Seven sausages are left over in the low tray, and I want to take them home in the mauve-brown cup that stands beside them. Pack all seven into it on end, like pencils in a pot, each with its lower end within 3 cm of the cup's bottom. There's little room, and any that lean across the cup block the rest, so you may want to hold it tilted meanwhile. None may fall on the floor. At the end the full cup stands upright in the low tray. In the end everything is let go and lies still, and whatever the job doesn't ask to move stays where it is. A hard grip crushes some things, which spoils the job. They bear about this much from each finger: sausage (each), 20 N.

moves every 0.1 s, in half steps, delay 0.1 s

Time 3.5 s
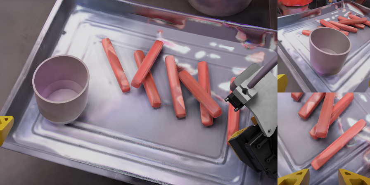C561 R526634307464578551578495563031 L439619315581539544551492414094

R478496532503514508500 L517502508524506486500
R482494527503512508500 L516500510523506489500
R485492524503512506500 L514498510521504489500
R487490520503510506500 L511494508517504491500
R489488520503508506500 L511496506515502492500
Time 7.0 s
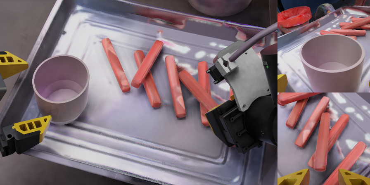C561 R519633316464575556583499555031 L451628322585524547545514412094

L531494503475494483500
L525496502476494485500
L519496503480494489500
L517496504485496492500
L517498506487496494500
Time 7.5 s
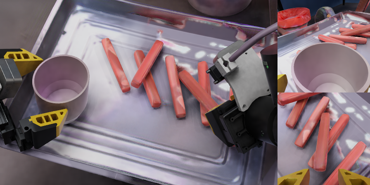C561 R519633316464575556583499555031 L456628324585522547547506412094

L517498506490496498500
L515498506490496498500
L509496503491496497500
L504494501494496499500
L502494500
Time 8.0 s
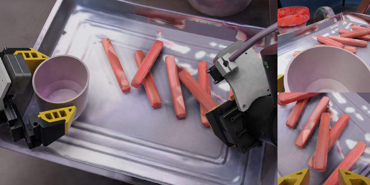C561 R519633316464575556583499555031 L458629325585523547548501412094

L502492502
L500490500500498502492
L500490500500498502492
L500492500502500500484
L500496502500500500484
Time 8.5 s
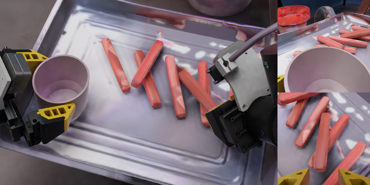C561 R519633316464575556583499555031 L458628325585523547548502412083

L500498502498500500487
L500498502500500500492
L500498502500500500492
L500498502500500500492
hold
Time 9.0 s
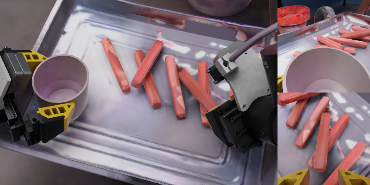C561 R519633316464575556583499555031 L458628325585523547548502413083

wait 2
R500498500493502497500 L503472504506502501490
R496492501487506494500 L505446505512504502490
R494488503485508492500 L510446513529508506490
R492474515491508495500 L513452522546512509490
R494472517495508497500 L519472521550514511490
R496476515495508497500 L522490515546514507490
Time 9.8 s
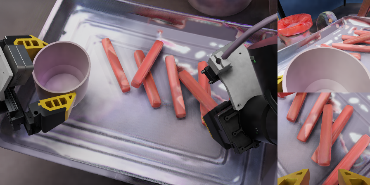C561 R519633314468581549585501553031 L460620329585519549544523413083

R496478515495508495500 L524510509539516506490
R496480515493508495500 L523522505531516505490
R494480515493506495500 L523520505533516507490
R494480513493506495500 L523516505540518508490
R494480513495506497500 L523518505540518510490
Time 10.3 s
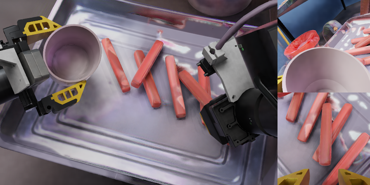C561 R518632314473585545586501551031 L465620333588510546535552422083

R494482513495506497500 L521520505540518510490
R496484513498506498500 L514516500529512508490
R496490513 L512514502527510508490
R498492512 L513510504529510508490
R498494510500502498500 L513512506532512509490
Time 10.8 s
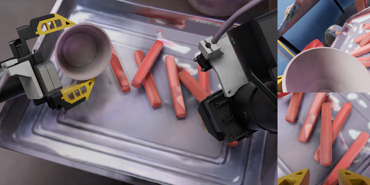C561 R518631314475587543588501548031 L469622335591505540526570434083

R498498510 L511512508532510509490
R496500511 L512504510536510509490
R496502511 L510500515538510510490
R498502510 L508502513527508508490
R499502508 L503500510521506507490
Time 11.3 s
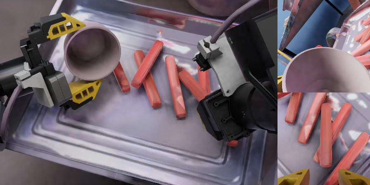C561 R518632315475586544588501548031 L471624336593502536520580444083

R499504506 L501498506517504504490
R499504506 L499496504513502504490
R501504506 L499500504509502503490
R501504504 L499498504509502503490
R501502504 L499496504510500502490
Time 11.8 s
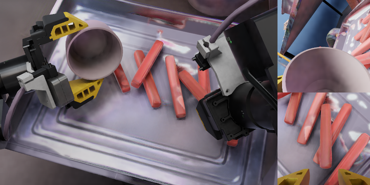C561 R518632315476587543588501548031 L471624337594502535518583447083

R499498504 L498498502506500501490
R499496504
R499494504
R499494504
R499492504
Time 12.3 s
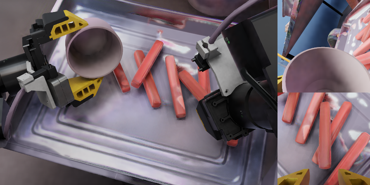C561 R518633315476587543588500548031 L471623337594502535517584449083

R498494502
R498494502
R498496502
R498496502
hold
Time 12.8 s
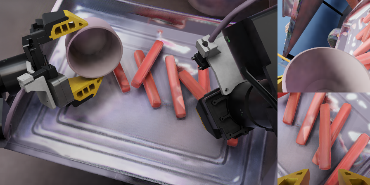C561 R517632316476587544588500548031 L471623337594502535517584449083

hold
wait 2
R497514507
R496526511
R495534509
R498540502493502497500
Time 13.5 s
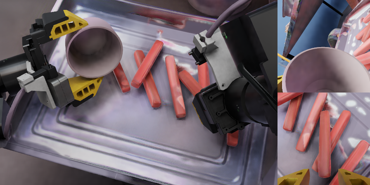C561 R516632319475585546588500548031 L471623337594502535517584449083

R503544495493502495500
R505544491491502495500
R504544489493500495500
R504544489493500495500
R504544489491500495500
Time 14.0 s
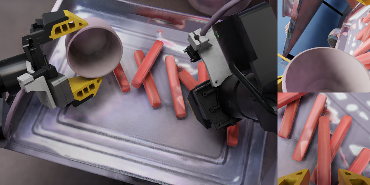C561 R515636321475585546588500547031 L471623337594502535517584449083

R508540487491500495500
R508534485491500495500
R508530483493500497500
R510528484493500497500
R509528482493500497500
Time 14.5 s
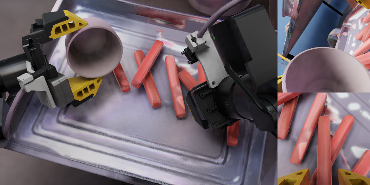C561 R514637322476585546588500547031 L471623337594502535517584449083

R509526482493500497495
R506520487493500497495
R503510493498500498494
R502506498498500498494
R502506498498500498494
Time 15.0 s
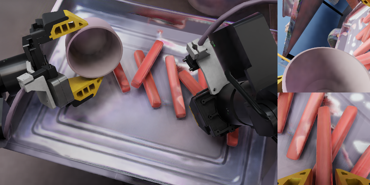C561 R515640320477587543588500547022 L471623337594502535517584449083

R500502500500500500494
R500502500500500500494
R500500500
hold
hold
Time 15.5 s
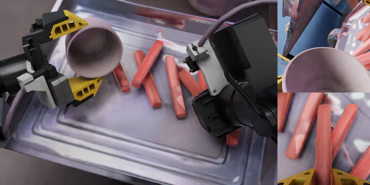C561 R515641319477587543588500547016 L471623337594502535517584449083

R500484498
R498470498
R489448496496504503500
R478430499495506505500
R458414506496510511500
R445408510494514513500
R438418505488516514500
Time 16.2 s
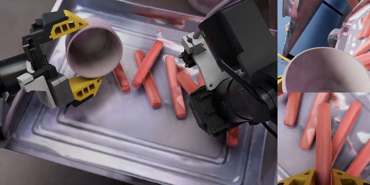C561 R511631316479592534590505544016 L471623337594502535517584449083

R437426501486518516500
R436428502486520516500
R435428498484520517500
R431428496483520519500
R431428496481520519500
